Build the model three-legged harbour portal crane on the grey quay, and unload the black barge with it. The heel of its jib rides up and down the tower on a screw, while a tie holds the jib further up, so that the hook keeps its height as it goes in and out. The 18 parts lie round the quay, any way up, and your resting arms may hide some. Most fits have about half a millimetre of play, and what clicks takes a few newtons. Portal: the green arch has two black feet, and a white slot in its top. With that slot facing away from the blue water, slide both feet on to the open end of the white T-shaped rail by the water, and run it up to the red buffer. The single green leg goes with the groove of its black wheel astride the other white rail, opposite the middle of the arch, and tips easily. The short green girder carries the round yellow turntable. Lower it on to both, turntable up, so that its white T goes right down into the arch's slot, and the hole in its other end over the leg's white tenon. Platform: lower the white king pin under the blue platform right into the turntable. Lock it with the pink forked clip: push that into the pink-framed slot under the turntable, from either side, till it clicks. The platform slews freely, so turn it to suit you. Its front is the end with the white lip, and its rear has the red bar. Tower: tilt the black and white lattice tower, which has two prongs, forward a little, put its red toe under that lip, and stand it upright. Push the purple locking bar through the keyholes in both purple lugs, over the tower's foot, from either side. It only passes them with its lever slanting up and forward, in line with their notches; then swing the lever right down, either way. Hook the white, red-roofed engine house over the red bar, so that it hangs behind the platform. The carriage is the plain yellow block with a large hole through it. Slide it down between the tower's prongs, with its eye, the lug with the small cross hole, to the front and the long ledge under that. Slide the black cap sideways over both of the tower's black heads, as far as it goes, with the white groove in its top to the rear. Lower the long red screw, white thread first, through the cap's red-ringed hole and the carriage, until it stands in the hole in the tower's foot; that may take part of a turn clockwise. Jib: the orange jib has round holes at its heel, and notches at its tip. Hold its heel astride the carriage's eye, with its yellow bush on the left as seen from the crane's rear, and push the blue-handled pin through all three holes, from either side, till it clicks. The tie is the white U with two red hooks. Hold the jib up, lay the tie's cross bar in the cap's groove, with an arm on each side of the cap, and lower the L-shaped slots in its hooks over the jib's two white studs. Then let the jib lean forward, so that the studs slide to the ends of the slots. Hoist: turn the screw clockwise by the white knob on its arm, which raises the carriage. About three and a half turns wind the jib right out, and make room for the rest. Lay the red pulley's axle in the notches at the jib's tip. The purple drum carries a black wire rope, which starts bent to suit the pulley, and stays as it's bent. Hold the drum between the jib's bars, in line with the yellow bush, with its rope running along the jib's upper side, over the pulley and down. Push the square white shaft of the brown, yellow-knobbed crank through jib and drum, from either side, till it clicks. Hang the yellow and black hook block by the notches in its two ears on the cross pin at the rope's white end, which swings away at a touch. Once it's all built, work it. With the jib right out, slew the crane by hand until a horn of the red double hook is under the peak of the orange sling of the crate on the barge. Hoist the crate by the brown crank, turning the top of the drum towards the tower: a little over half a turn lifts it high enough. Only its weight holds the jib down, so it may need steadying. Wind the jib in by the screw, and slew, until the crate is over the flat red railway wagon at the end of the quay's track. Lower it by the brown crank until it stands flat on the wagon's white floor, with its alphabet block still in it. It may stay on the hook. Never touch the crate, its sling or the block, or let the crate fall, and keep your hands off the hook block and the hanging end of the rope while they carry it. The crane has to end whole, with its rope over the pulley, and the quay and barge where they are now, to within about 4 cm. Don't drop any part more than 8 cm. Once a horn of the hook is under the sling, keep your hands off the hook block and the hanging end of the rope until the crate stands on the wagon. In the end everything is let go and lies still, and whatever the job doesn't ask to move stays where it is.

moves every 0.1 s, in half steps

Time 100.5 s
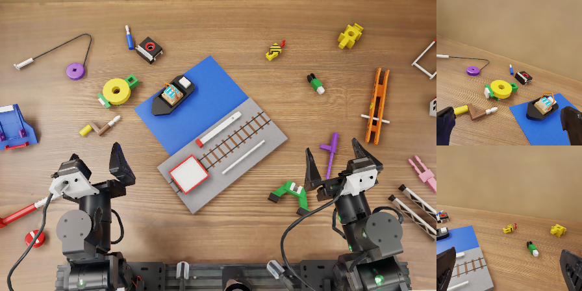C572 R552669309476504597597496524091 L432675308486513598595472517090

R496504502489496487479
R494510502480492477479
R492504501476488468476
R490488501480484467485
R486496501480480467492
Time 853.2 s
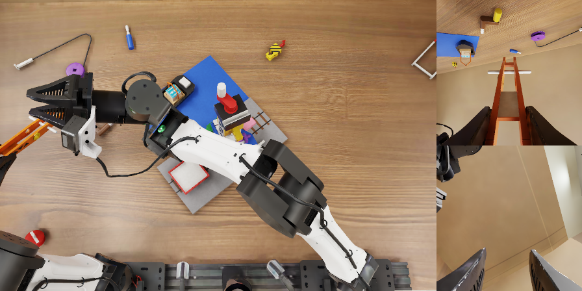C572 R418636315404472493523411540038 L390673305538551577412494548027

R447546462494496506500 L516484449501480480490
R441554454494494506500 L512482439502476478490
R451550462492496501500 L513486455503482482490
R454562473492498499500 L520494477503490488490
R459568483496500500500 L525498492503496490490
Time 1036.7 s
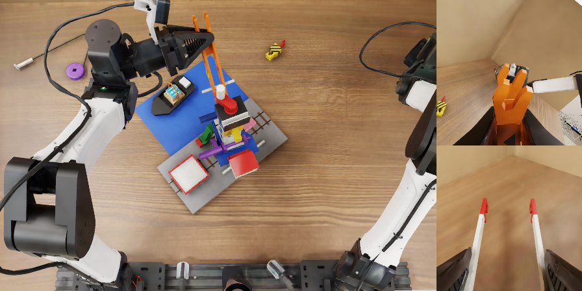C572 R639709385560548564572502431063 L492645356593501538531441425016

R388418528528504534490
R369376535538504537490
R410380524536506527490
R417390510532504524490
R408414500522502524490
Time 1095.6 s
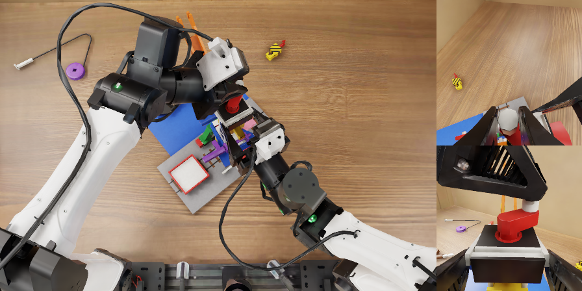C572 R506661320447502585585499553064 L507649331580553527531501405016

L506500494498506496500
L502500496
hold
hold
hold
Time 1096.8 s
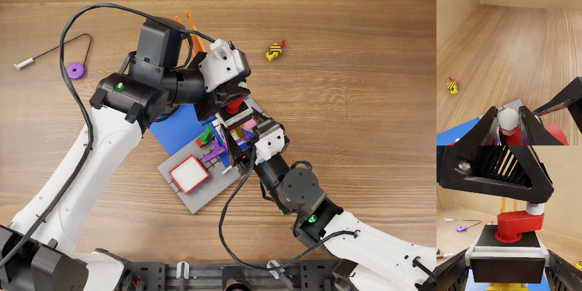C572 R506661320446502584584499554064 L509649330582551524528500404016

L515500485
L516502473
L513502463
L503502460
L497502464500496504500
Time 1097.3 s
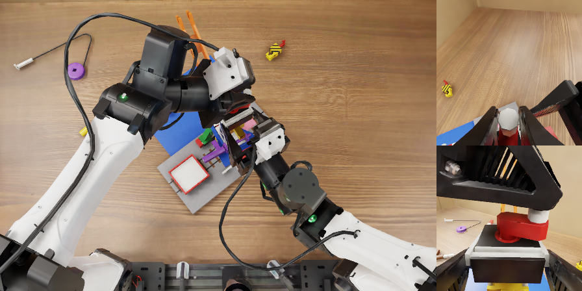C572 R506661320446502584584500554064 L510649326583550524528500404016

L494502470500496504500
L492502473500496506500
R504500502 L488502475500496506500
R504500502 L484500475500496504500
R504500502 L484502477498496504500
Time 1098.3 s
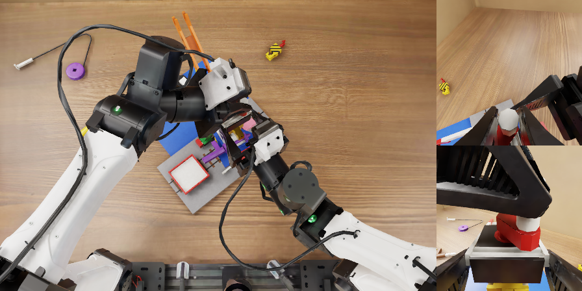C572 R505661320445502584584499555064 L509648322583550524528500404016

R504500504 L483502491500494504500
R504500502 L485502491498494506500
R504500502 L484502495498494506500
L486500497500494504500
L490500501502494504500
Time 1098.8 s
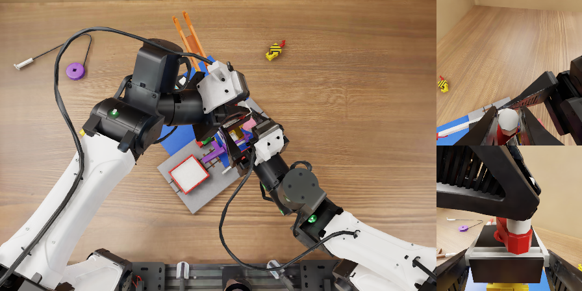C572 R505661320445502584584499555064 L508648321583550524528500404016

L492500501
L494500504
L496500504
L496500504
L498500506
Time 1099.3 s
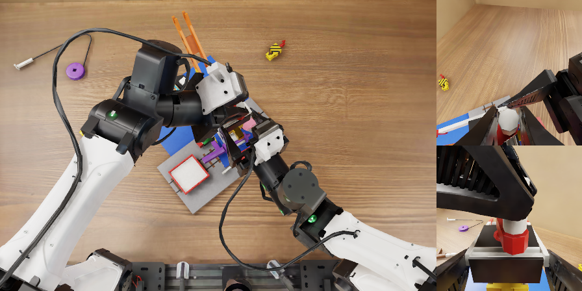C572 R505661320445502584584500555064 L508648320582551524529500404016

L498500506
L498500506
L498500506
L498500504
hold
L500500502500500500514
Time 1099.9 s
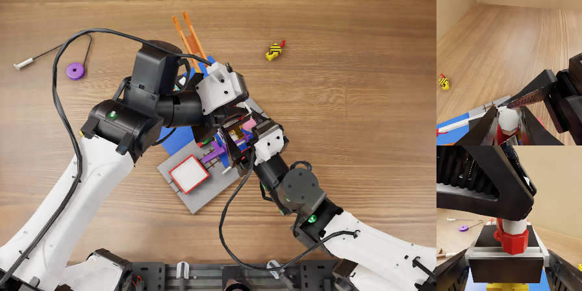C572 R505661320445502584584500555064 L507649320582552525530500404019

L500500500500500500511
L502498500500502498505
L504498498
L504498498
L504498498
L504498498
L504498498
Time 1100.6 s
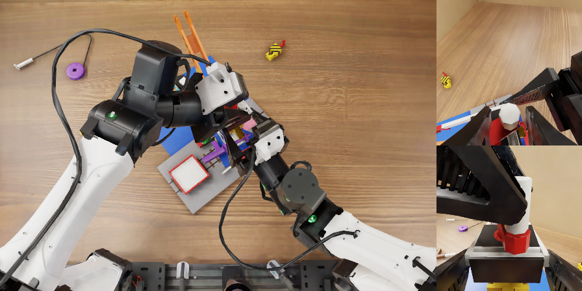C572 R506661320446502584584500554064 L507649320581552526530500405028

hold
hold
L490494497
L478488494
L469482492
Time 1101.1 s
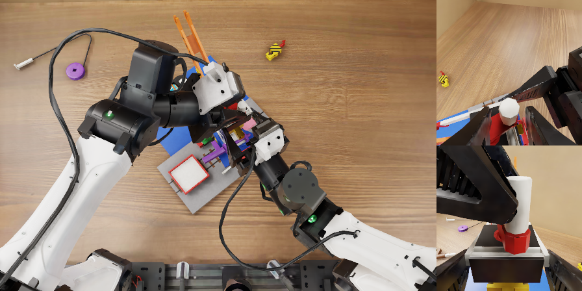C572 R506661320446502584584500554064 L505649320582552524530498405028

L471474490
L477470490506502498500
L480468493508502499500
L482466495508502499500
L484464497508502499500
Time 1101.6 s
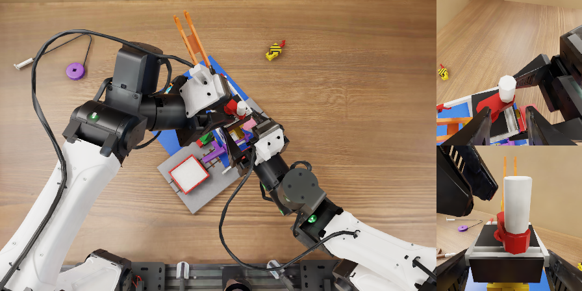C572 R506661320446502584584500554064 L501648318581553523530496405028

L484462499510502499500
L484462499510500499500
L488466499510500499500
L494468500508502497500
L498472500508502499500
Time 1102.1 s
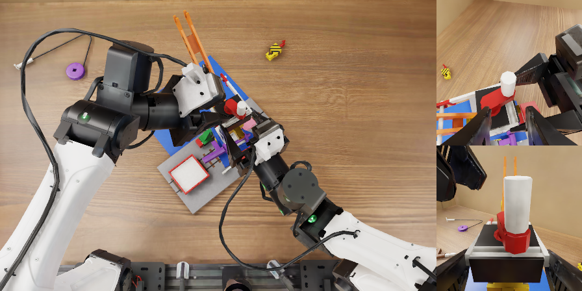C572 R506661320446502584584500554064 L499646318582553524530497405028

L498474500508500499500
L498474502506500498500
L498476502506500498500
L498478502
L498488500
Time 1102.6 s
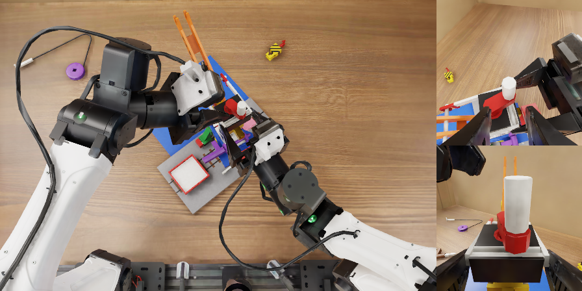C572 R506661320446502584584500554064 L498644318582552525530499405028

L500494500
hold
hold
hold
hold
R500500500500500500514
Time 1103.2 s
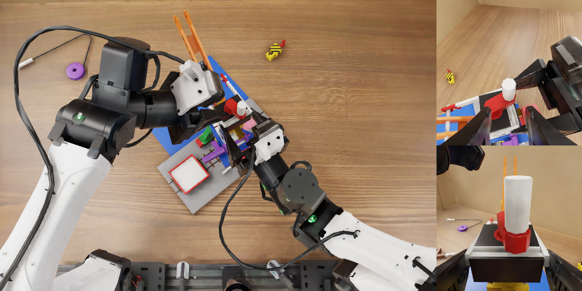C572 R506661320446502584584500554066 L498643318582551525530499404028

R498500500500500500511
R498498500502500500505
R500496500
R500496500
hold
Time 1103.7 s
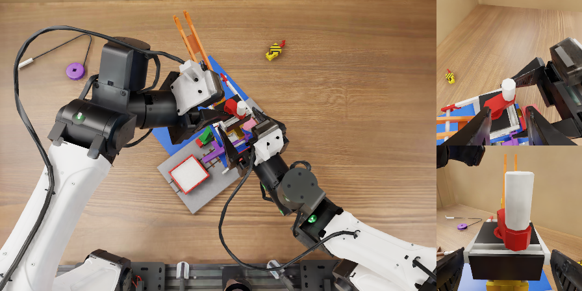C572 R506661320446503584584499554075 L498643318582551525530499404027

hold
R507500488 L477512510492486503500
R514502477 L456522521484474505500
R527500452 L438530528479462507500
R541498437 L432534527475456508500
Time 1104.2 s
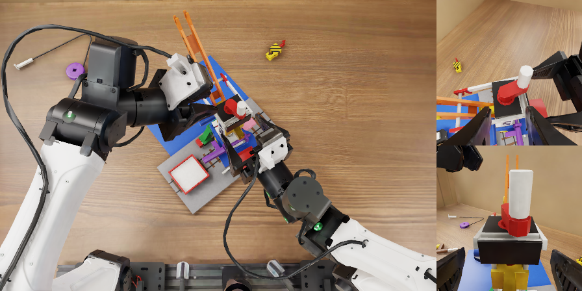C572 R508661314445503583583499555075 L492644321578554532541495409027

R533496454 L453532515479466507500
R520496479 L449540512477464506506
R506506496 L441550514474460506506
R504512498 L427556513470454506506
R502510498 L425560511468452506500
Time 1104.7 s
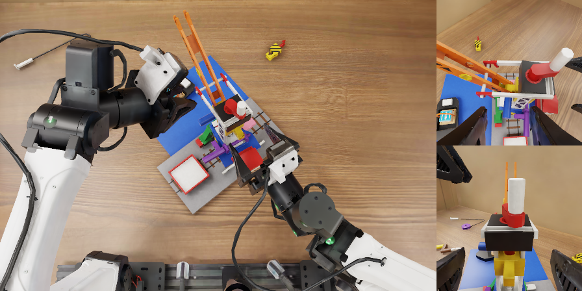C572 R511660311446500584584499554075 L481647325568560542561486422035

R502510498 L423560507468450506500
R502506498 L421560504470450506500
R502504498 L420558502470448506505
L420558498470448504505
L420558494470448504500
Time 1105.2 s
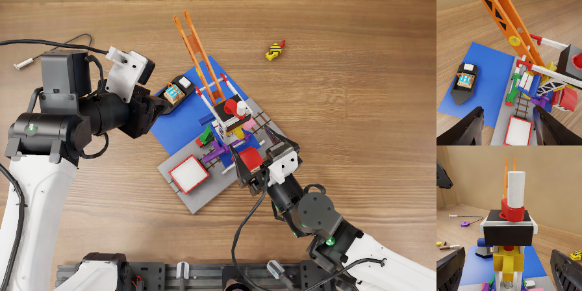C572 R511661310446502584584499554075 L466653326552568551582477447040

L420558490470448504500
L421558486472448502505
L421558484472448502505
L421556478472446502500
L421556476472446502500
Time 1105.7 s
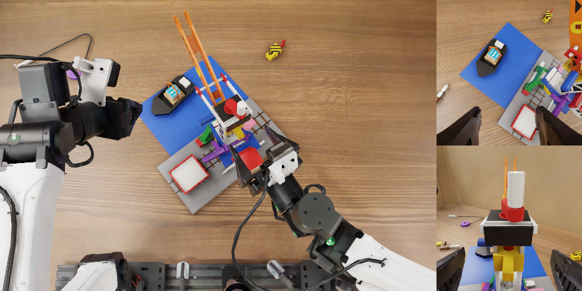C572 R511661310446502584584499554075 L451659324535576555593472478045

L422554472474446502500
L422554470474446502500
L424554465474446500507
L424554463474446500507
L427554459476446500505
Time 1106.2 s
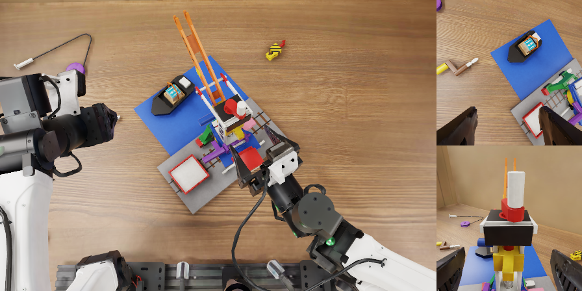C572 R511661310446502584584499554075 L437664320518582554595471512052

L429552457476446500500
L431552451476446500500
L431550449476444502500
L434550445476444502505
L436548443478444502505
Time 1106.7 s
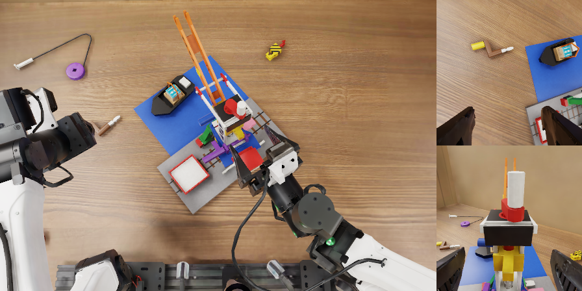C572 R511661310446502584584499554075 L424669312503588548586473544057

L436548439478444502505
L438548436478444502500
L441546432478444502500
L445546430478444502500
L447544428480444503500
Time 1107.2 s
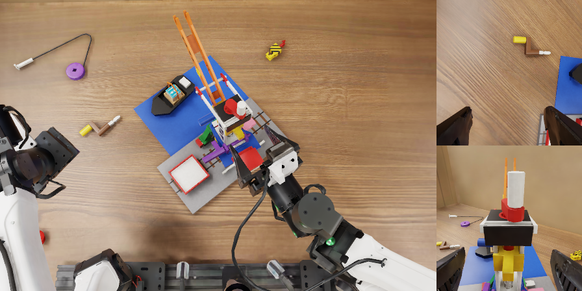C572 R511661310446502584584499554075 L414673302488592538566478572060

L449542426480444503500
L453540425480444503500
L457540423480444505500
L460540419480444505500
L462538417480442505500
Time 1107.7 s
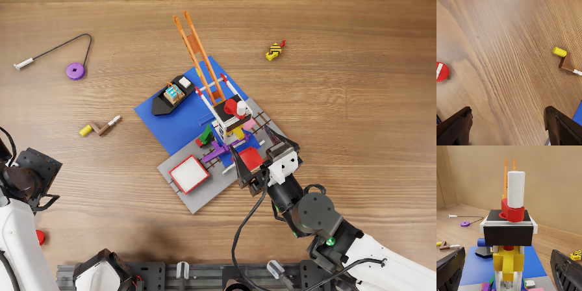C572 R511661310446502584584499554075 L405676290477594526539485591060

L464536415480442505500
L468536416480444505500
L479530434482458505500
L482528439482462505500
L484528439484464505500
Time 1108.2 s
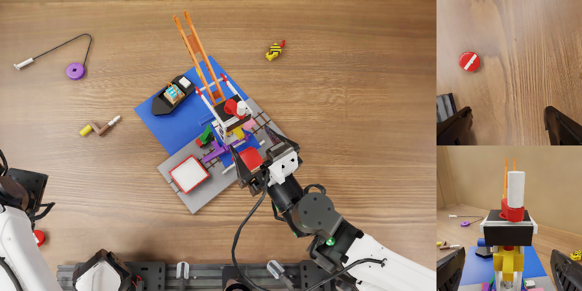C572 R511661310446502584584499554074 L400678280470595513513491599060

L486528437484464505500
L492526449486472503500
L493524453486476503500
L495526456484478503500
L497526456484478503500
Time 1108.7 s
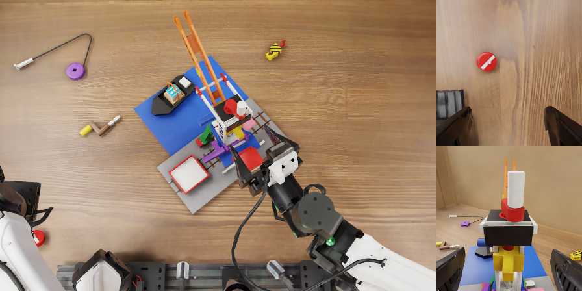C572 R511661310446502584584499554074 L399679274468594506499494600060

L497524456486478503500
L497524456486478501500
L497524458486480501500
L497524460486482501500
L501524464486486501500
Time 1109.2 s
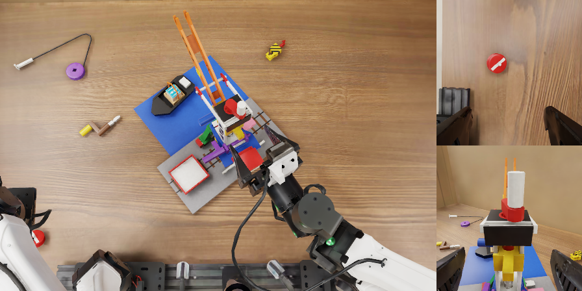C572 R511661310446502584584499554074 L398680270466594501490495599060

L502522470486490501500
L502522474486492501500
L502522476488494499500
L504522476488494499500
L504522478488494499500
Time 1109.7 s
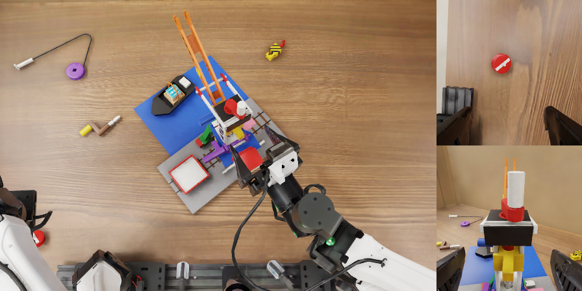C572 R511661310446502584584499554074 L398681268467594498488497599060

L501516482490496499500
L501508488494496502500
L500504494
hold
hold
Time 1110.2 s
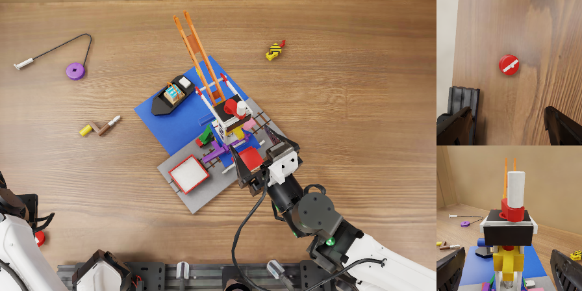C572 R511661310446502584584499554074 L398682266466594494485501599060

hold
hold
L494512504502486496500
L488522505507470492500
L483532509509458491505
L479534511513450493505
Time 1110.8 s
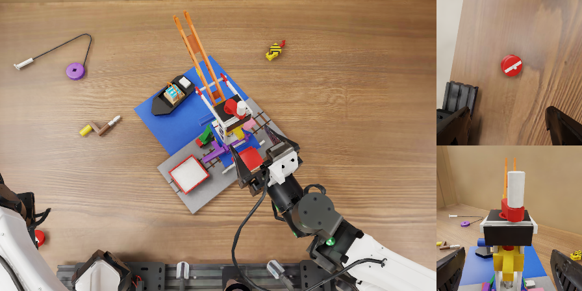C572 R511661310446502584584499554074 L396686266470595490471502596064

L481536513513446493500
L481534511515444493500
L483536511513444493500
L483536511514444495500
L483538511512444495505
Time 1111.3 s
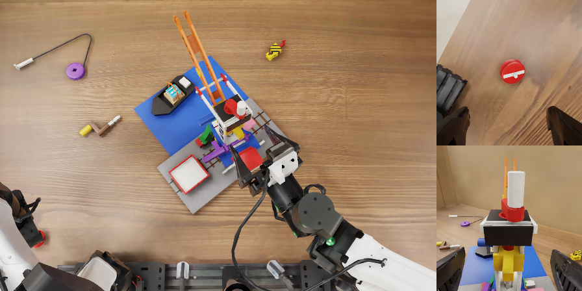C572 R511661310446502584584499554074 L393693267479596484441501581066

L483538509512444495505
L485540507510444495500
L485540509510442497500
L487538507510446497500
L489534507508452497500
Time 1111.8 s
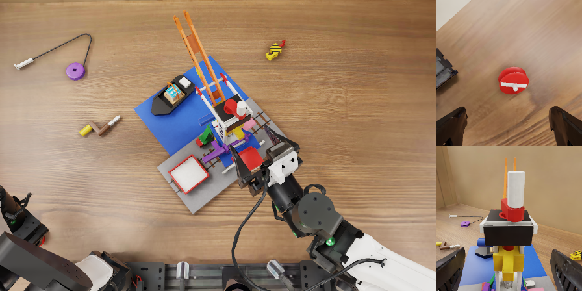C572 R511661310446502584584499554074 L391701266488597479417502556069

L489528507508458499500
L491520509508472499500
L491516509508476501500
L493516510506478500500
L493520510506476498500
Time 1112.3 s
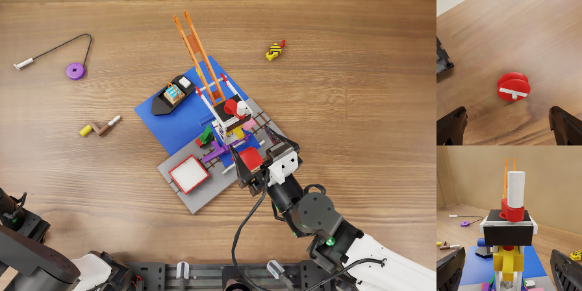C572 R511661310446502584584499554074 L390705266492597478409502540069

L493522508506476498500
L491520507506476498500
L493514508506482498500
L495510510506488498500
L493506512506494498500
